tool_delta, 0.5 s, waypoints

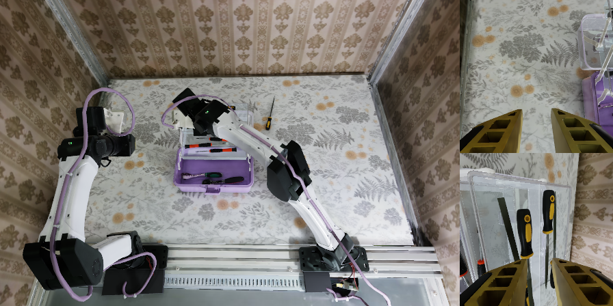R -125 794 579, -12 77 63, 2 -63 77, 24. L -357 744 457, 1 82 57, 100 1 -4, 25. Camera 954, -4 87 49, 100 5 0

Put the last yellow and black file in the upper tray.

R454542456501499532499 L500500500500500500501
